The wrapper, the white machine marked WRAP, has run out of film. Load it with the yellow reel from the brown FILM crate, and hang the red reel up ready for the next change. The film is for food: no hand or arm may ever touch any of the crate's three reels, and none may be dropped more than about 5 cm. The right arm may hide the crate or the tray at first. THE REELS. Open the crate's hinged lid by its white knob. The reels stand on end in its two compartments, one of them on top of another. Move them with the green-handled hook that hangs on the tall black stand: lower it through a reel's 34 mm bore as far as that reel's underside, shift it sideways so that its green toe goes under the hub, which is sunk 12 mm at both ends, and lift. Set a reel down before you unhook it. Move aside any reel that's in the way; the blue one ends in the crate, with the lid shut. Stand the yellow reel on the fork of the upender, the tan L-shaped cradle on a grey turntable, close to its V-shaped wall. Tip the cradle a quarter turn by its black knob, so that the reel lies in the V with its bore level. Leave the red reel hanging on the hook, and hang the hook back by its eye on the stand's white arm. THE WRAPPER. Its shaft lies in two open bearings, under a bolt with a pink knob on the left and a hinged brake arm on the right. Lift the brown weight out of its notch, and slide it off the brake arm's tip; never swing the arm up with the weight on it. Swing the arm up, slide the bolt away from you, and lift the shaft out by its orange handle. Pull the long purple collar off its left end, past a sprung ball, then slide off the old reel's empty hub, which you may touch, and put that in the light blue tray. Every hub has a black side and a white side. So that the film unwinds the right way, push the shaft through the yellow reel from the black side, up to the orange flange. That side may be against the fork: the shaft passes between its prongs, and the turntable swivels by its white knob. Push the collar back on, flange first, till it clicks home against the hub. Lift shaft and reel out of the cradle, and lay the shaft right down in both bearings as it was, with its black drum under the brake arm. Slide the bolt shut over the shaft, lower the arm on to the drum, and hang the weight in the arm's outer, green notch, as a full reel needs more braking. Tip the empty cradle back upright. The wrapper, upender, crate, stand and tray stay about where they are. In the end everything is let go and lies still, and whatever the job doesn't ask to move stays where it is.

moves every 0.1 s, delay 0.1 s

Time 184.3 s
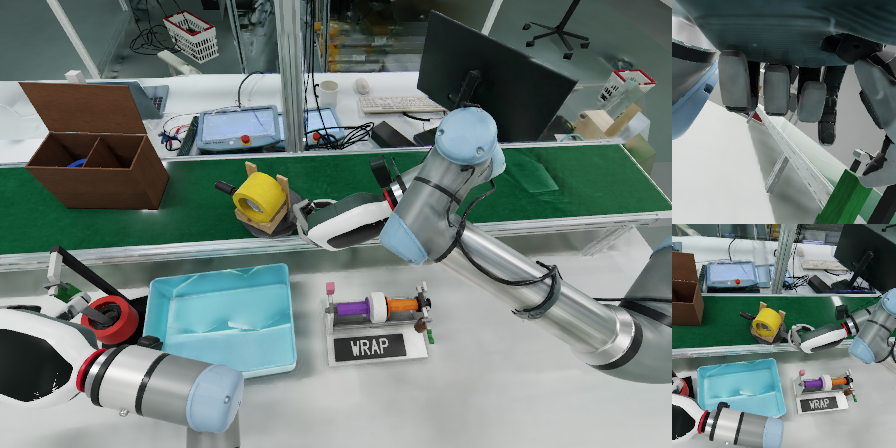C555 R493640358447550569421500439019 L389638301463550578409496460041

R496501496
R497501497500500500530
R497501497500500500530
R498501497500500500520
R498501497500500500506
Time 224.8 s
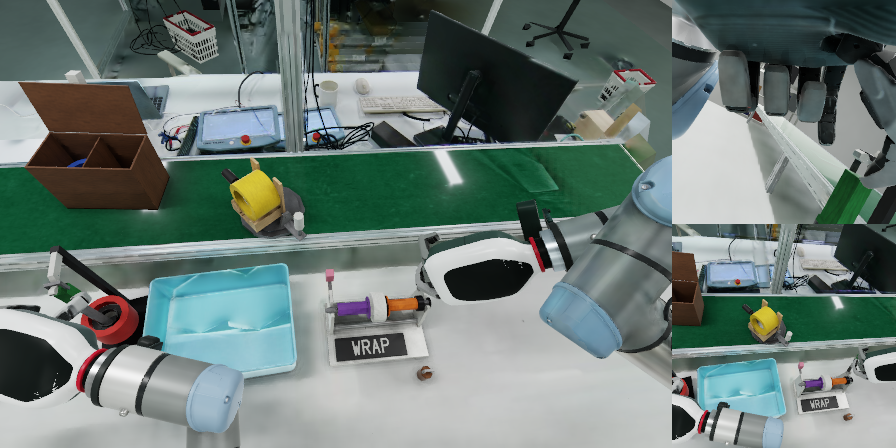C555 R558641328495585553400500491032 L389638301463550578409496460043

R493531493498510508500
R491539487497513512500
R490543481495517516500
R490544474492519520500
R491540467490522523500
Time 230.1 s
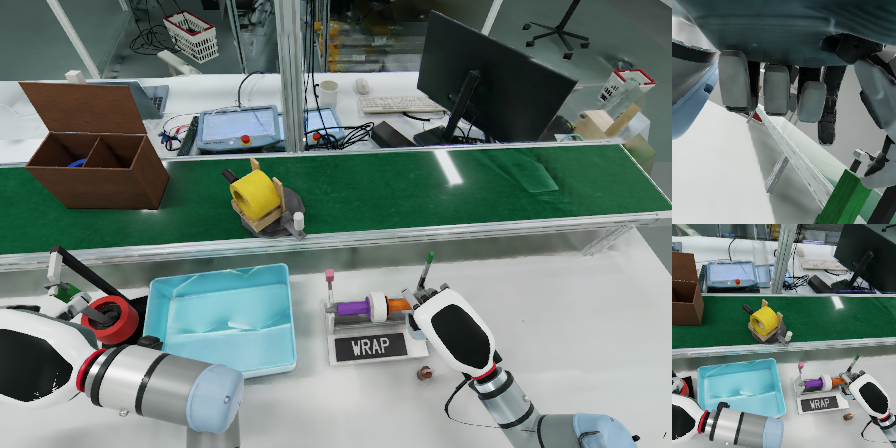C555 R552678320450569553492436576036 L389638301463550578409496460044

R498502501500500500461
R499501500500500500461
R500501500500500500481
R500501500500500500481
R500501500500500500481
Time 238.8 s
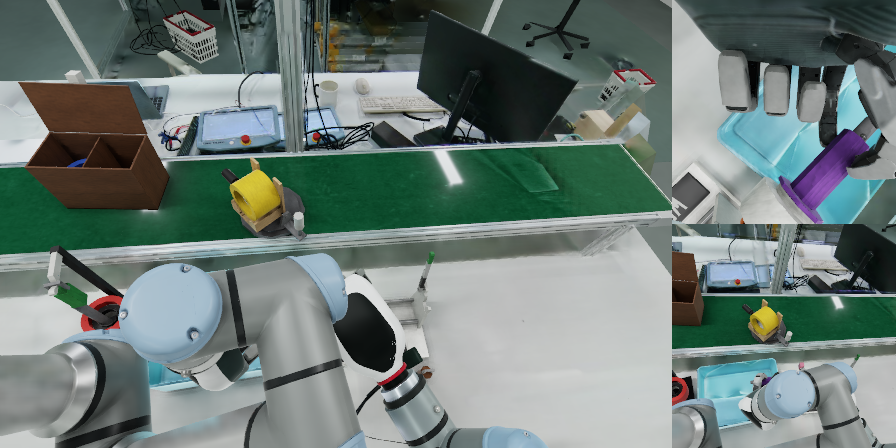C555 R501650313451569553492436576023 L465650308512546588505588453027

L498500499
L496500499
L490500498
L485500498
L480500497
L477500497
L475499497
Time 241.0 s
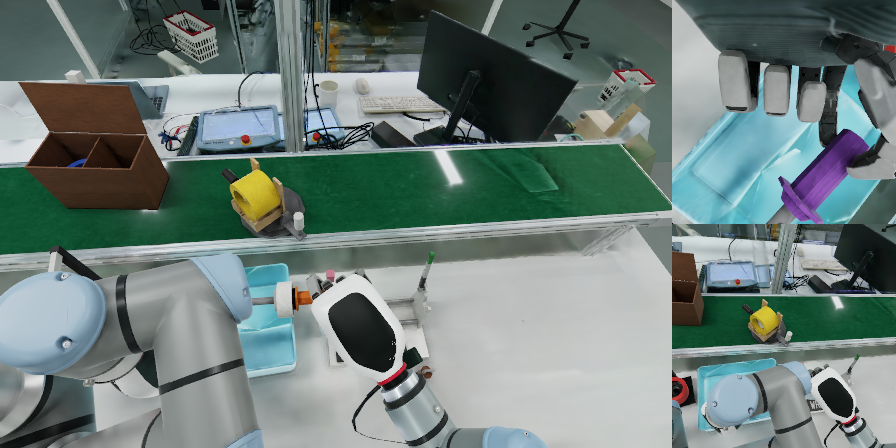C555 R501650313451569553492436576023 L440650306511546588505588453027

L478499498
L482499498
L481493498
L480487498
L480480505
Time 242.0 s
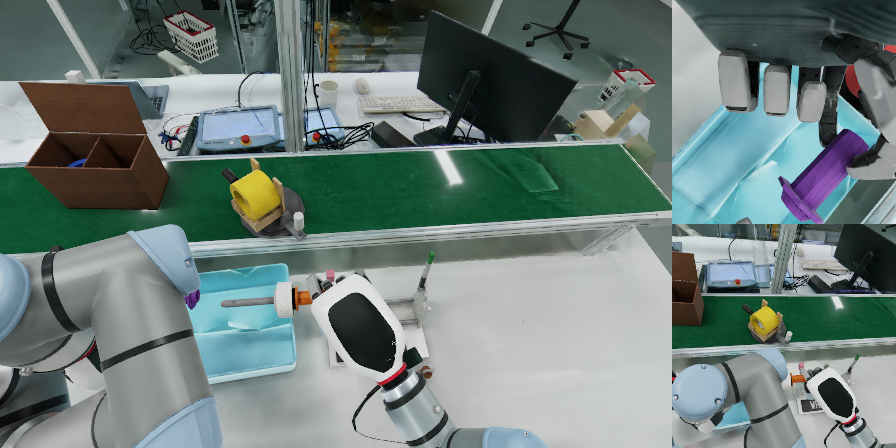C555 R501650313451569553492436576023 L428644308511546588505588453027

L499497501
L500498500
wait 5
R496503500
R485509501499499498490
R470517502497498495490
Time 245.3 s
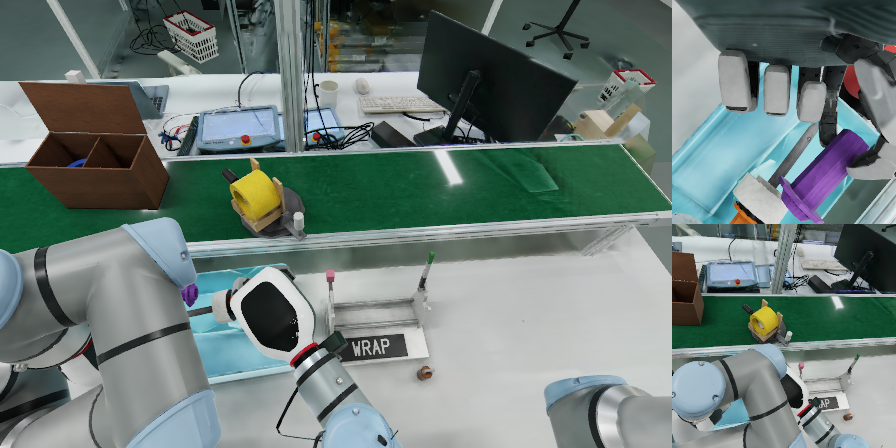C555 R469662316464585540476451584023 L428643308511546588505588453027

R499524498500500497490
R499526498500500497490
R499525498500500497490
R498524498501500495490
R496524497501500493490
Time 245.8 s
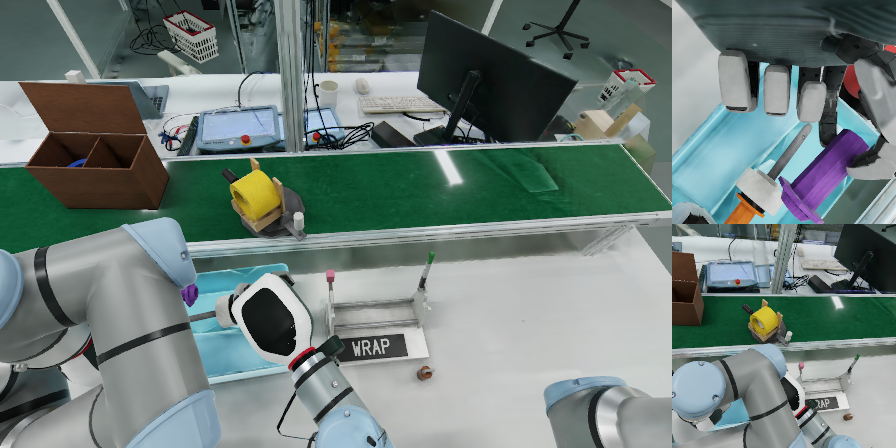C555 R469669316467585540475451583023 L428643308511546588505588453027

R495524497501500491490
R494524497501500490490
R495521497501500491490
R493520497502500488490
R491519497502500486490
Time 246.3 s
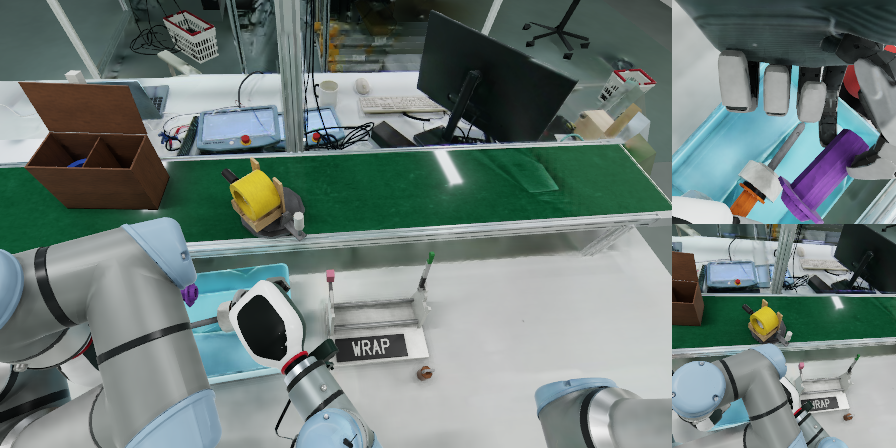C555 R468676315475587541471452583023 L428643308511546588505588453027

R490513496502500485490
R490506496502500485490
R490498496502500486490
R490491496502500487490
R492491497502500490490
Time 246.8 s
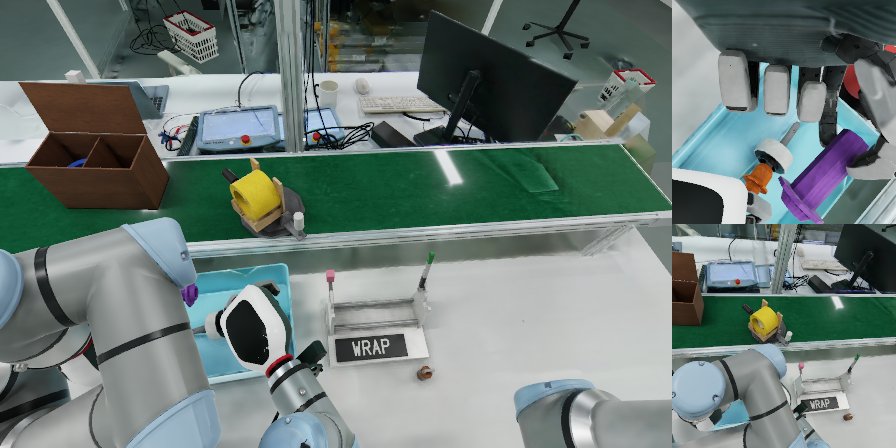C555 R465679315488589543464455582023 L428643308511546588505588453027

R494493497501500494490
R496496498501499496490
R498499498
R499500498
R499500498
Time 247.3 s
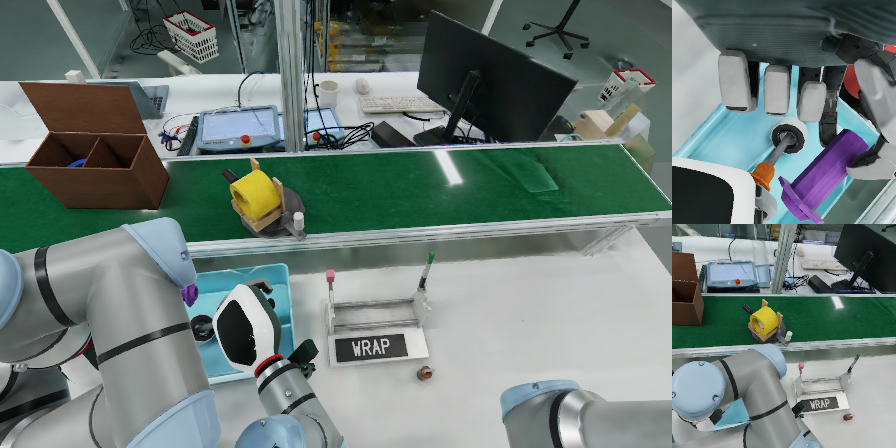C555 R463677315494589545461456581023 L428643308511546588505588453027

R499500498
hold
R503496499
R506492500500500499490
R519484503
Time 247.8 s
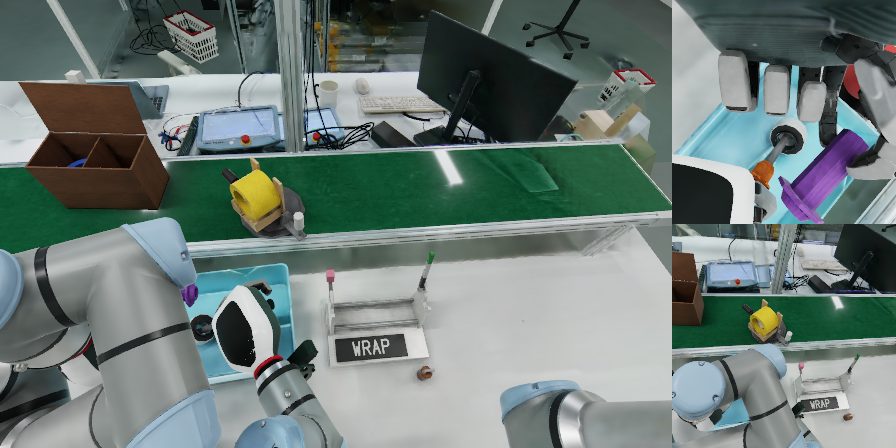C555 R463677314494589545460457581023 L428643308511546588505588453027

R531478505
R544472508
R553467511
R548456510500501502490
R541447509499501504490
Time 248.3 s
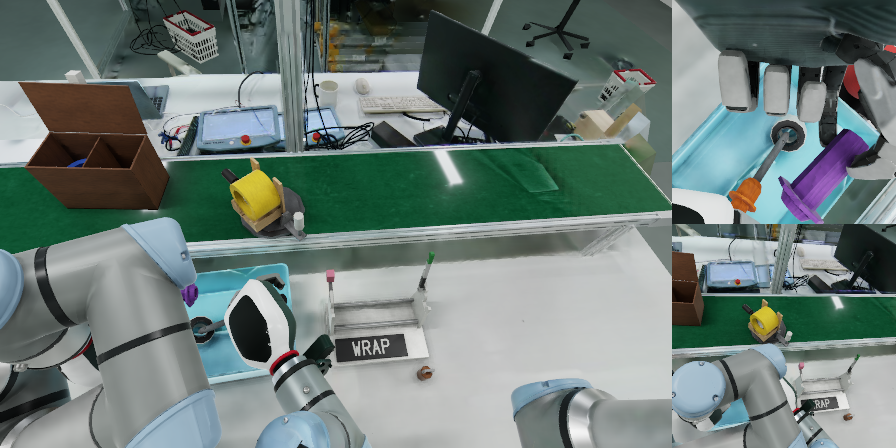C555 R472670315495589545459457581023 L428643308511546588505588453027

R536436508498501511490
R535427508497501519490
R531432519497497517490
R528439531498494513490
R525447541498491508490
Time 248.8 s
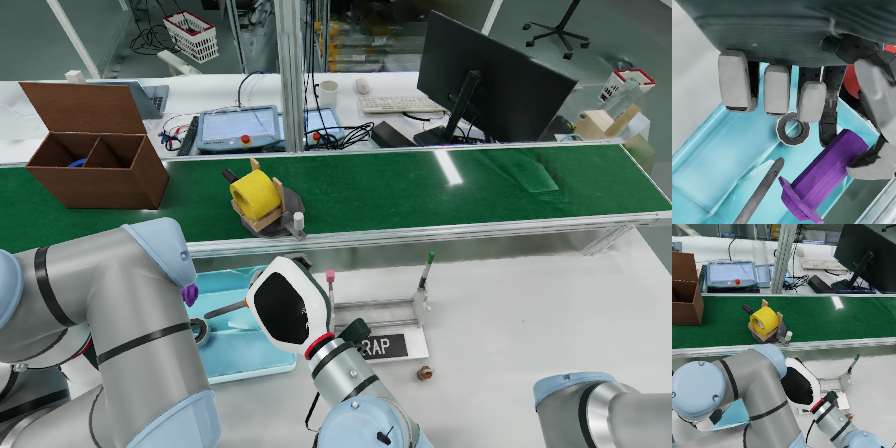C555 R483651318484589543464454582023 L428643308511546588505588453027

R523453548499489504490
R521456551499488502490
R521458553500488501490
R521459554500488500490
R521459554500488500490
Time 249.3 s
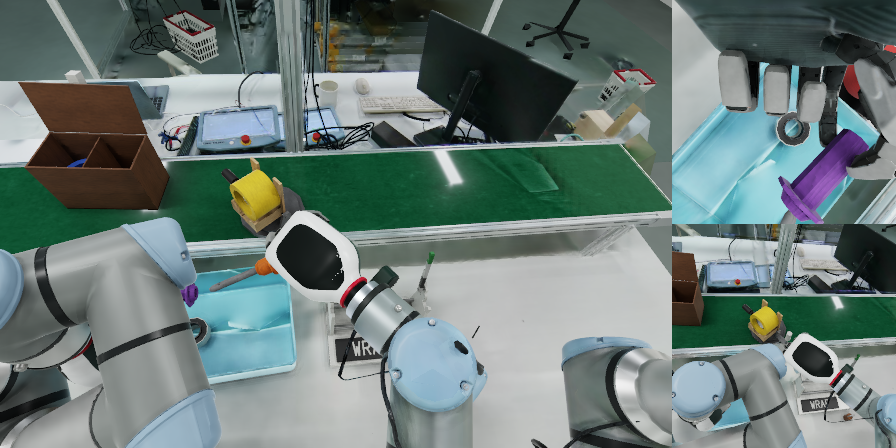C555 R489637332475588539457453578023 L428643308511546588505588453027

R521459554500487500490
R521459554500487500490
R521459554500487500490
R521460555500487500490
R521460555500488500490
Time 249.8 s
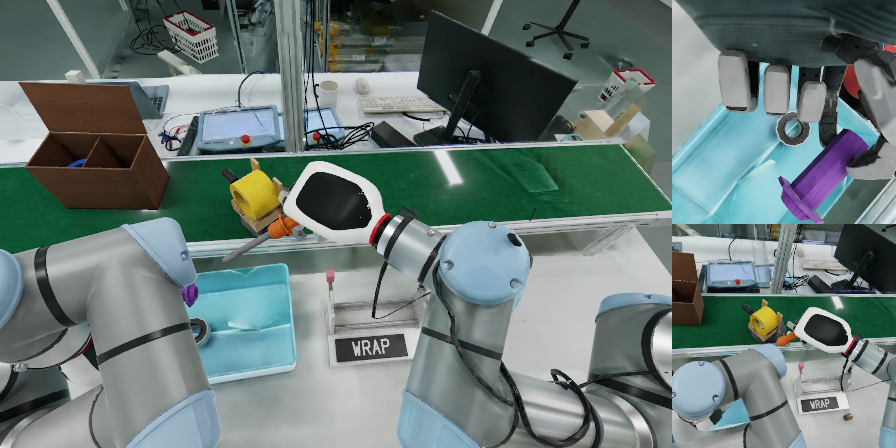C555 R494625347469588535447453571023 L428643308511546588505588453027

R521460555500488500490
R521459555500488500490
R520458555500487500490
R520458555500487500490
R520458555500487500490
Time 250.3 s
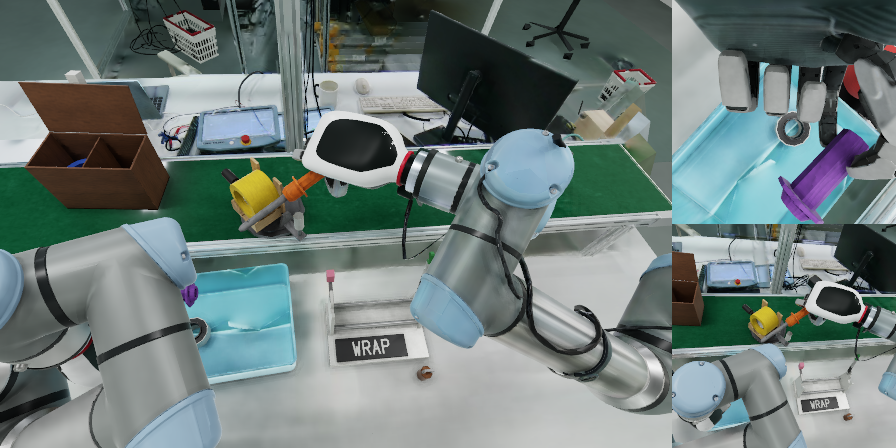C555 R499613363465589531438454563023 L428643308511546588505588453027

R521458555500487500490
R521457555501487500490
R521457555501487500490
R521457555501487500490
R521457555500488500490
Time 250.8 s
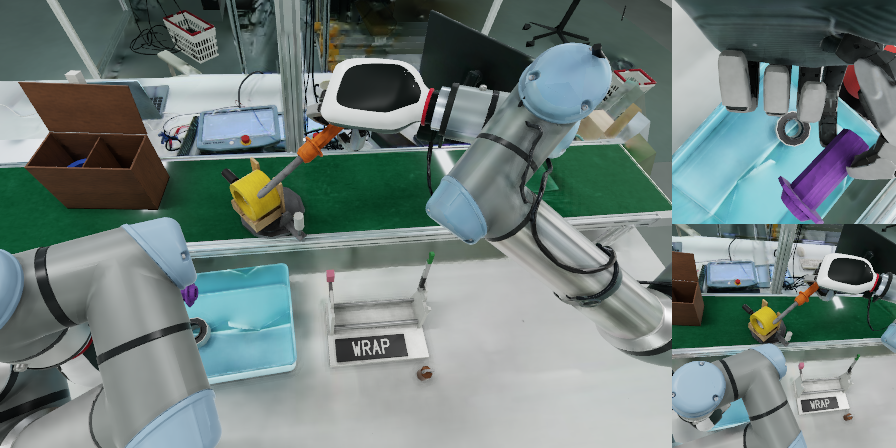C555 R505601379461588526430453554023 L428643308511546588505588453027

R521457555500488500490
R516467542500491500490
R512477529500494500490
R508486517500496500490
R505492510
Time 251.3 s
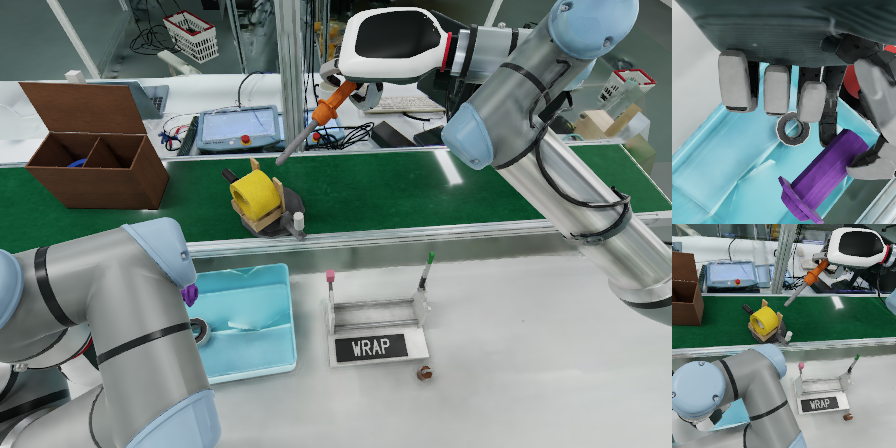C555 R509591393458589521424454546023 L428643308511546588505588453027

R503495506
R502497503
R501499501
hold
hold
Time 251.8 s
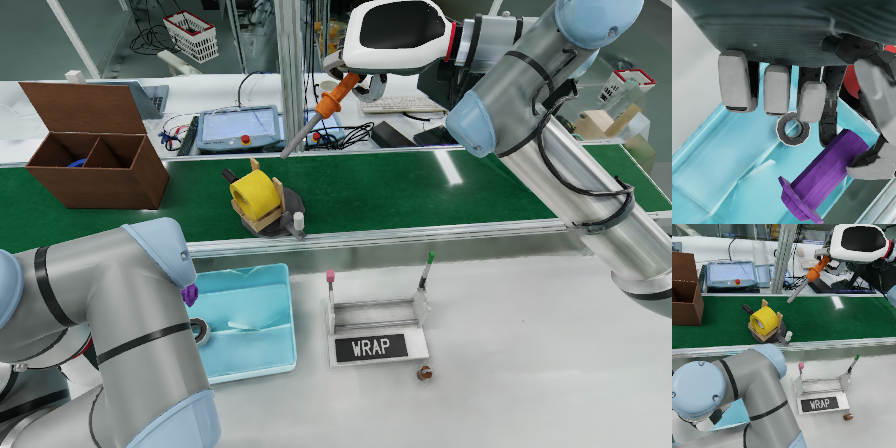C555 R510589395458588520424454545023 L428643308511546588505588453027

hold
hold
hold
R500502499
R500503499
R500502499
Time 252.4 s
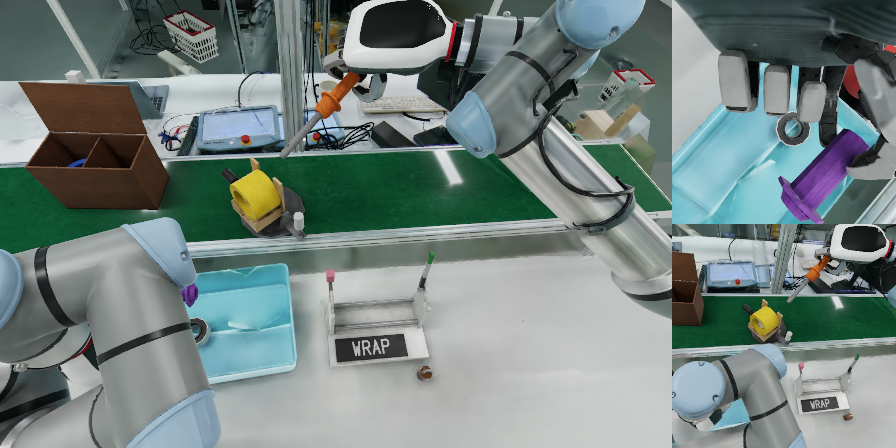C555 R510589395458588521424453545023 L428643308511546588505588453027

hold
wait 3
R498505503499501501490
R495522511496501503490
R491546521492502507490
R488574530487503511490
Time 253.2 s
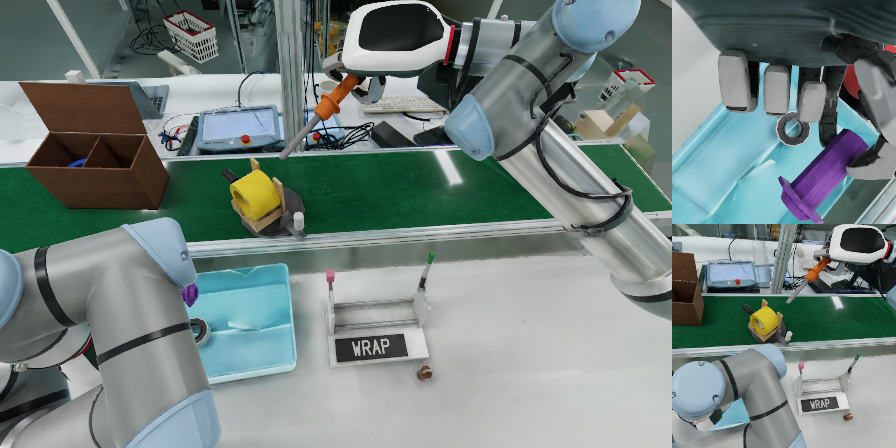C555 R510591396457588520424453546023 L428643308511546588505588453027

R488598533483504514490
R491614531480505516490
R496619525480505517490
R501610517481504516490
R504588510485503513490
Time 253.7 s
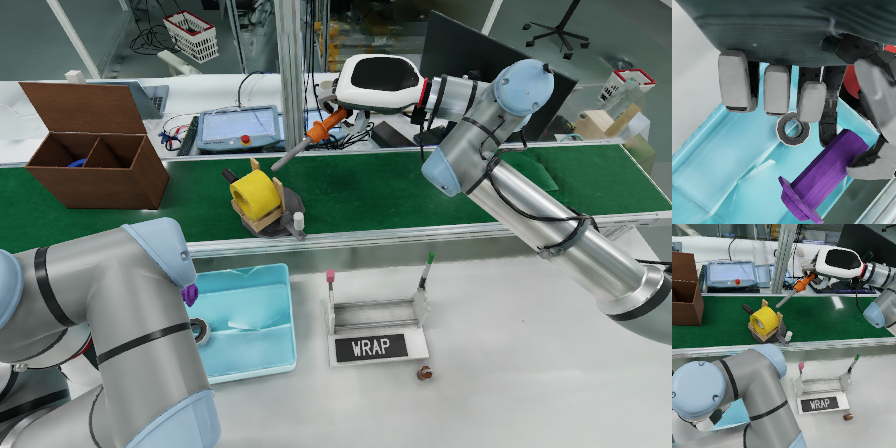C555 R506619405446584507433452557023 L428643308511546588505588453027

R504560505490502508490
R503535502494501505490
R502519501497501502490
R501509501
R501504500
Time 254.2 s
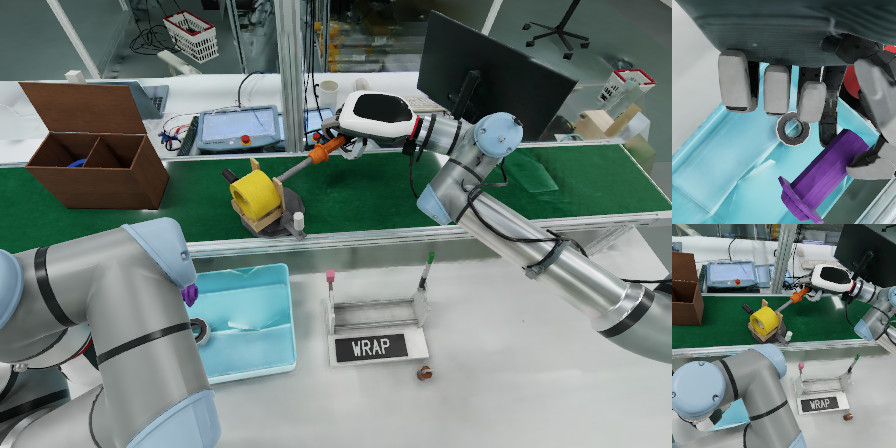C555 R507636406439579500438453563023 L428643308511546588505588453027

R501502500
hold
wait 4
R499499501500499501490
R498499501
R498499501
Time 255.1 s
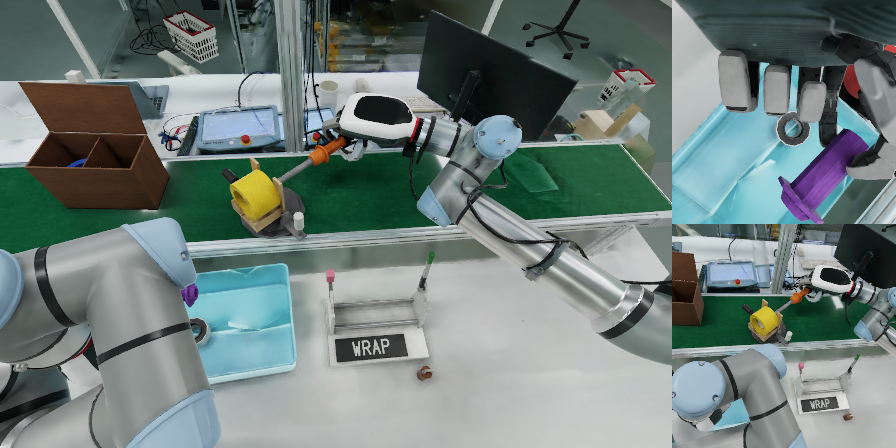C555 R508637406439579499439453563023 L428643308511546588505588453027

R497499500
R496499499
R496498498
R496499498
R495499497
R495498497
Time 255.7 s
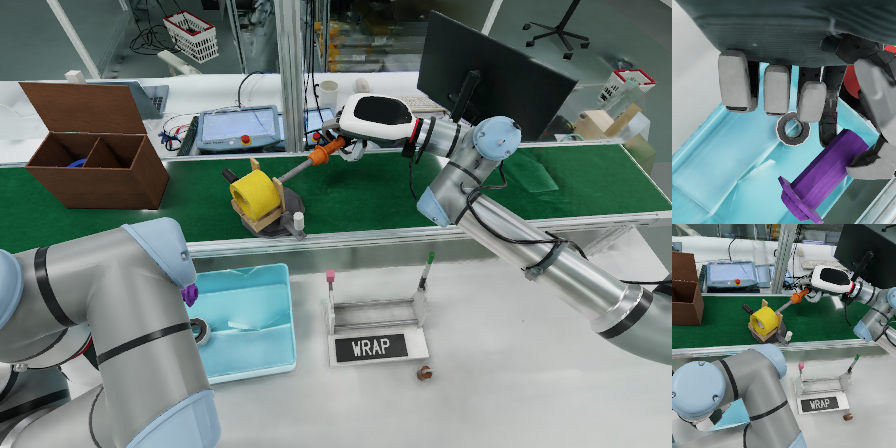C555 R507638406438579499439453563023 L428643308511546588505588453027

R495498497
R495498497
R495499497500500501490
R495499497
R495499497
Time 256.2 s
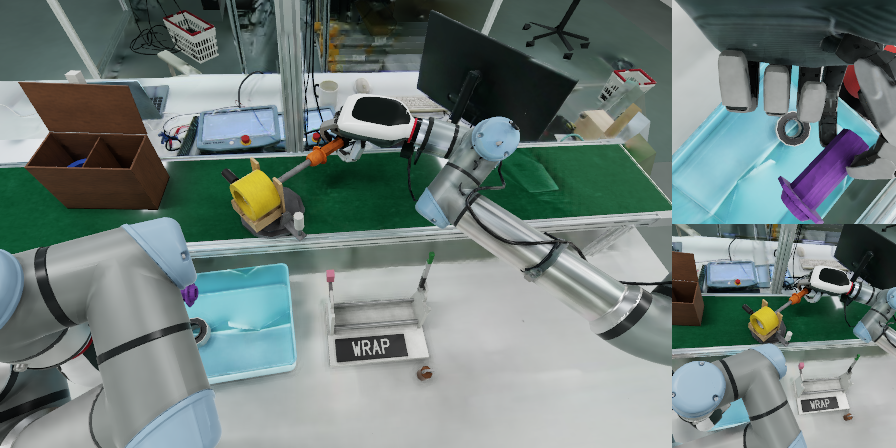C555 R506637405438578499439452563023 L428643308511546588505588453027

R496499496
R496499496
R497500496501500501490
R497500497
R497500497
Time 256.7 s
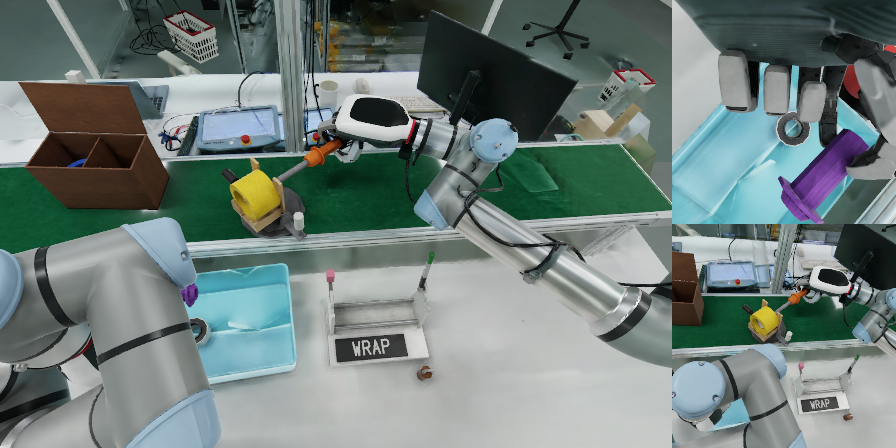C555 R505637404437578499439452563023 L428643308511546588505588453027

R497500497
R496500497
R496500497
R496500497
R497500497
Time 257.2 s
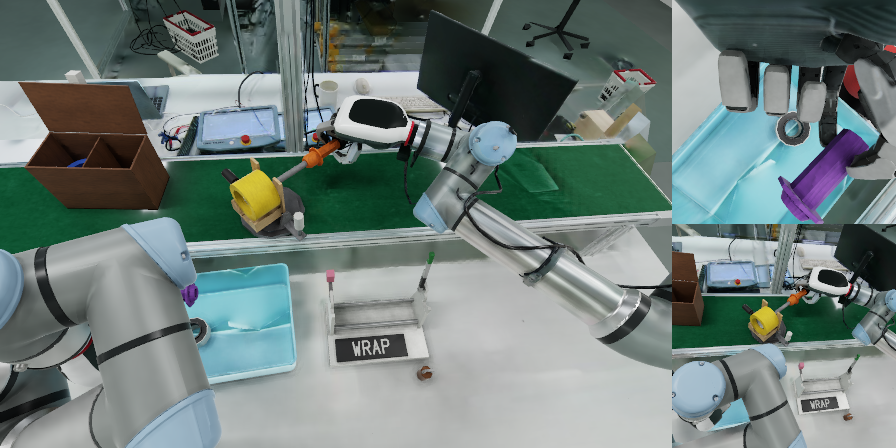C555 R504637404437577499439451563023 L428643308511546588505588453027

R497500497
R497500497
R497500497
R497500497501500500490
R497500497
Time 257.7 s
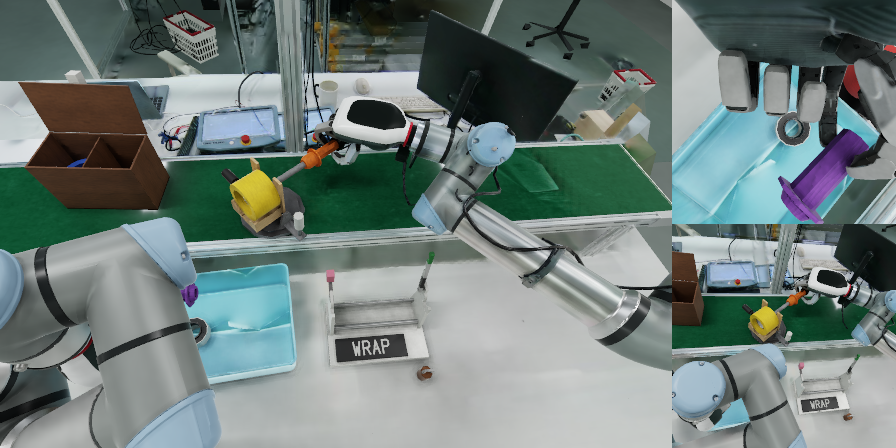C555 R503637403437577499439451563023 L428643308511546588505588453026

R497500497
R497500497
R497500496
R497500496
R497500496
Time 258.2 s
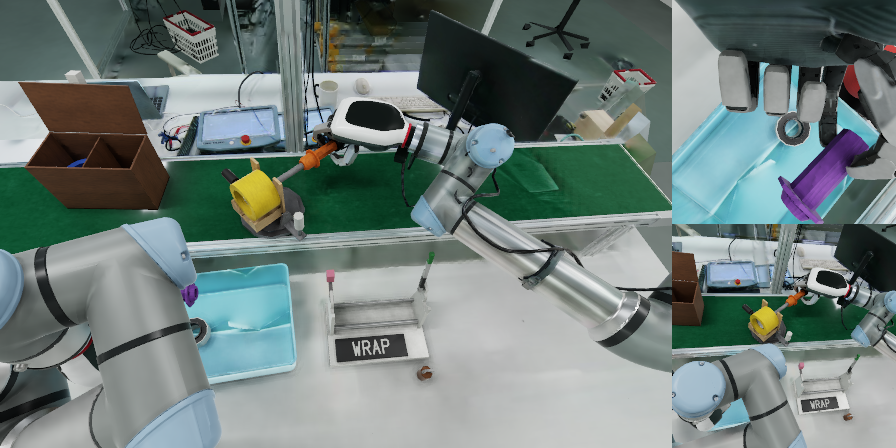C555 R502637402437577500439451562023 L428643308511546588505588453026

R497500497501501501490
R497500497
R497501497
R497501497
R497501497
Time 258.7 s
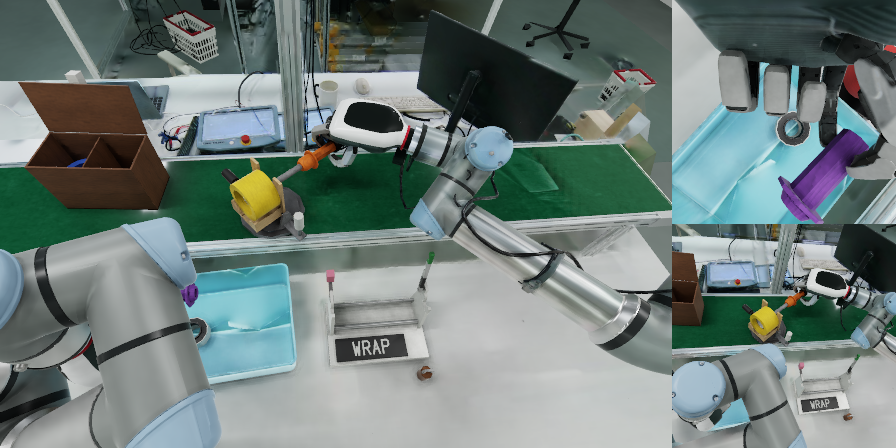C555 R501637401436577501440450562023 L428643308511546588505588453026

R497500497
R497500497
R497500497
R497500497
R497500497
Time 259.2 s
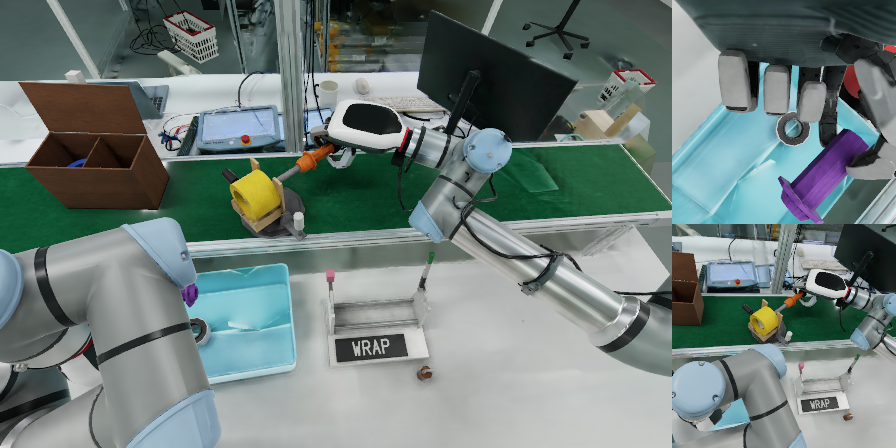C555 R500637400436577501440449562023 L428643308511546588505588453026

R497500497501500501490
R497500497
R497500497
R497500497
R496500497
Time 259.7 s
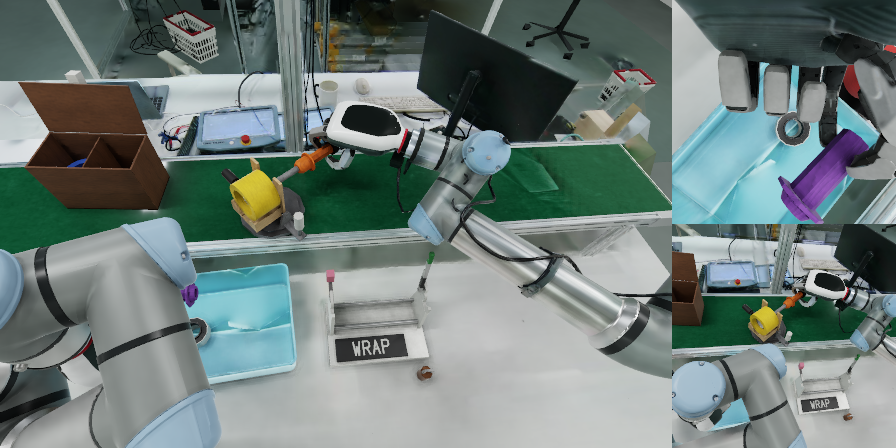C555 R500637399435576501441449562023 L428643308511546588505588453026

R496500497
R496499497
R497499497
R497500497
R497500497
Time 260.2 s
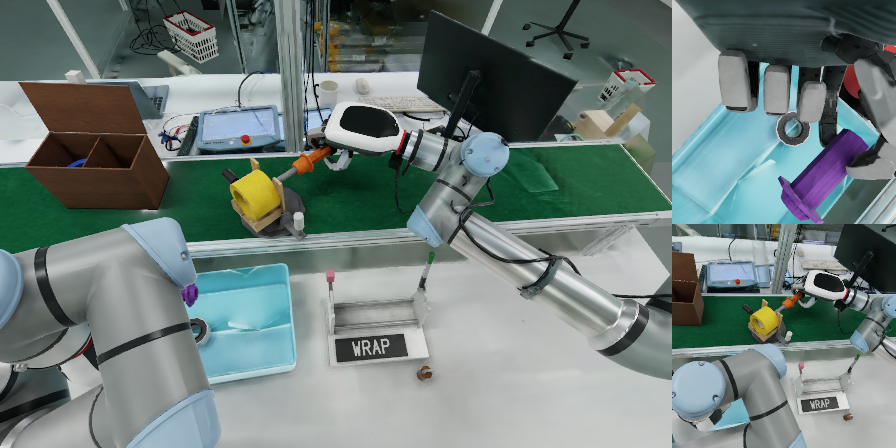C555 R499637398435576502441448562023 L428643308511546588505588453026

R497500497501500501490
R497500497
R497500496
R496499496
R496499496
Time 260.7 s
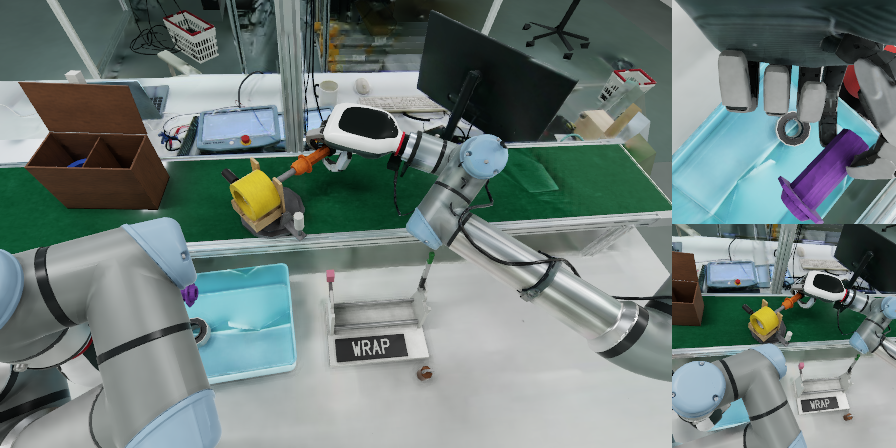C555 R498637398435576502441448562023 L428643308511546588505588453026

R496500497
R497500497
R497500497
R497500497
R497500497501500500490
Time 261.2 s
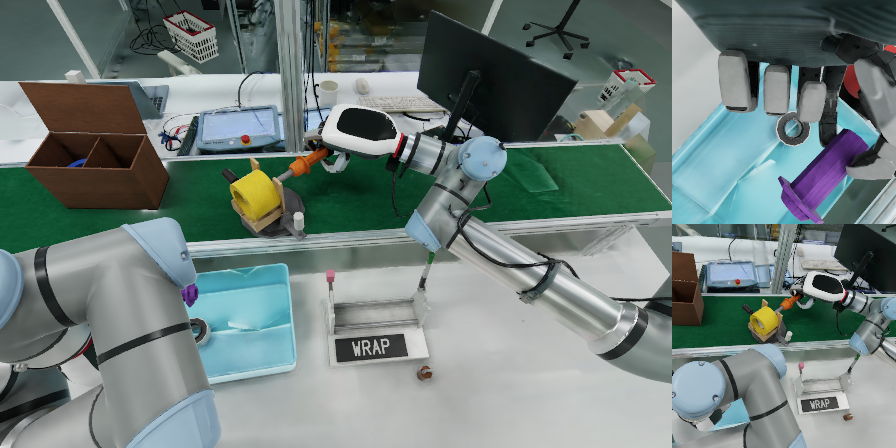C555 R497637397434575502441447561023 L428643308511546588505588453026

R497500497
R497500497
R497500497
R497500497
R497500497501500501490
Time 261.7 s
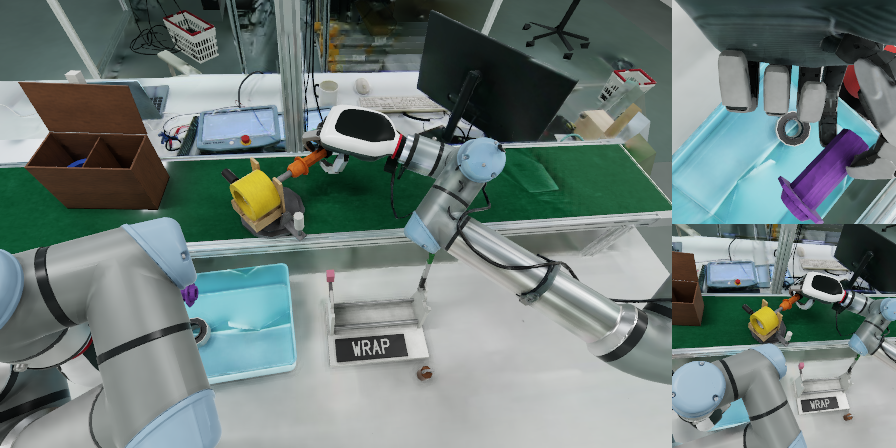C555 R496637396434575503441447561023 L428643308511546588505588453026

R497500497
R497500497
R496500496
R496500496
R496500496
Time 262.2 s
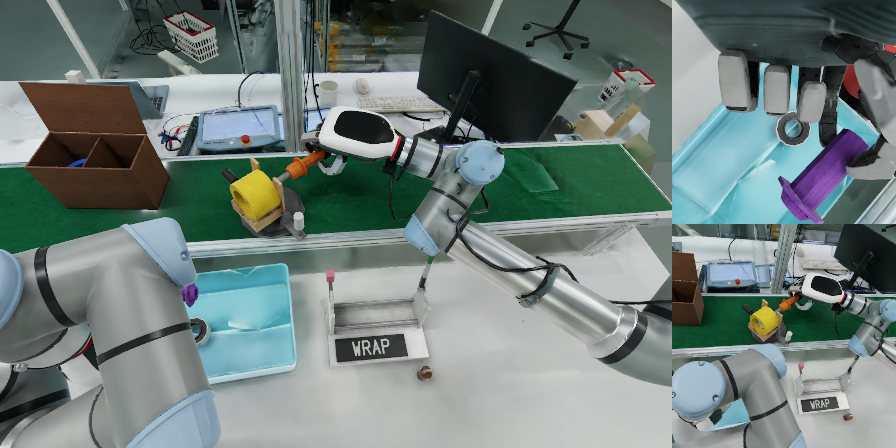C555 R495637395434575503442446561023 L428643308511546588505588453026

R497500497
R497500497
R498500497
R497500497
R497500497501500501490
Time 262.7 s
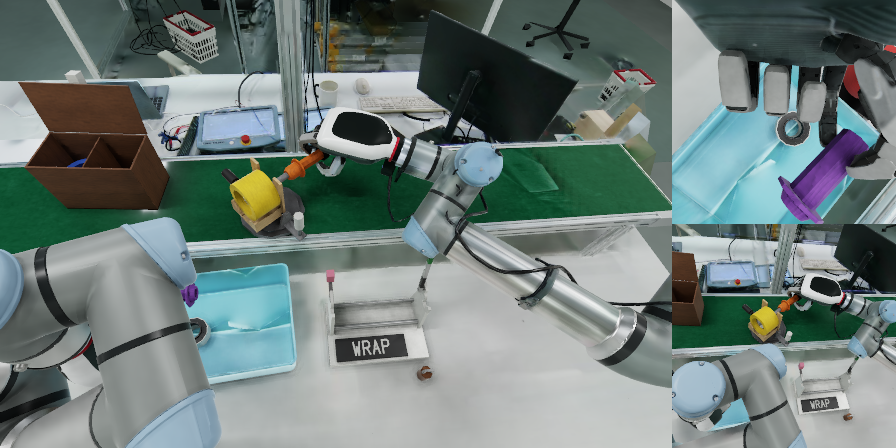C555 R494637394434575503442446561023 L428643308511546588505588453026

R497500497
R497500497
R497499497
R497499497
R496499497
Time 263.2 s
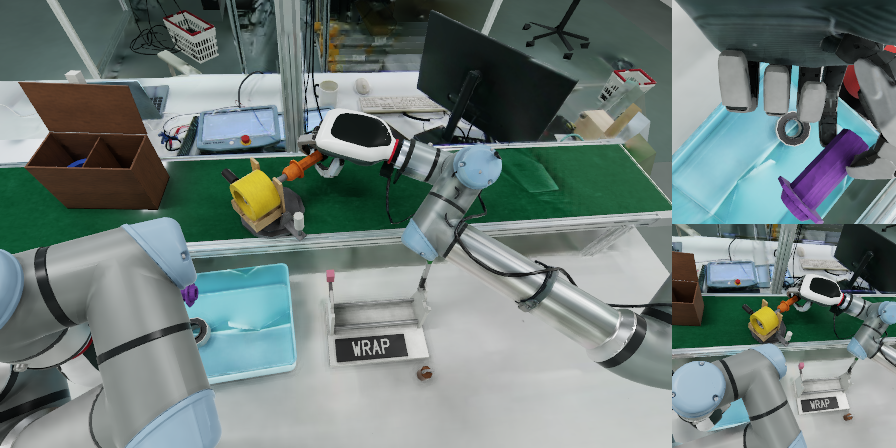C555 R493637393433574504442445560023 L428643308511546588505588453026

R496499497
R496500497
R497500497
R497500497501500501490
R496500496
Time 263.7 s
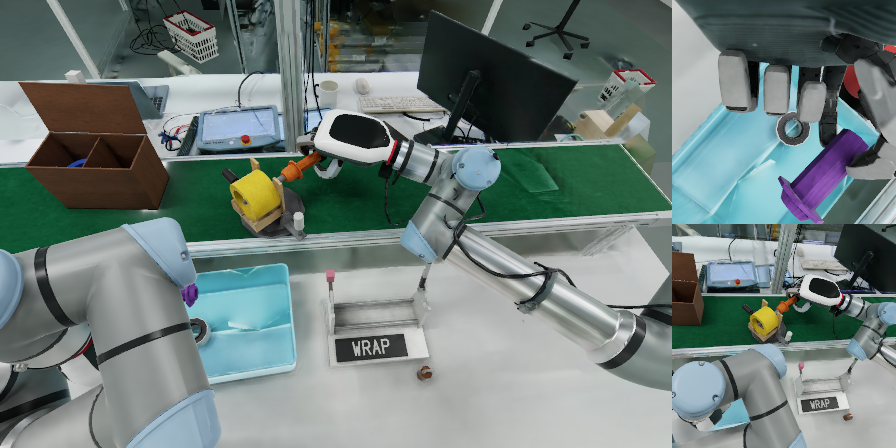C555 R492637392433574504442445560023 L428643308511546588505588453026

R496500496
R496499496
R496499497
R497499497
R497500497
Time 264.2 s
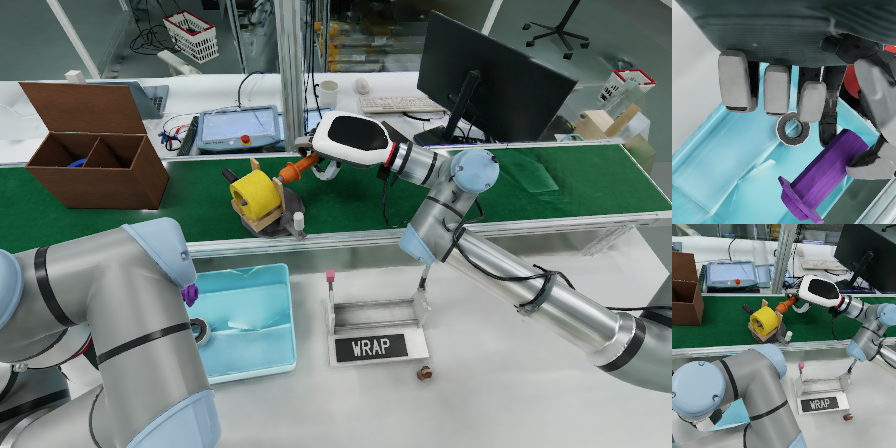C555 R491637391432574504443444560023 L428643308511546588505588453026

R497500497
R497500497
R497500497501500500490
R497500497
R497500497
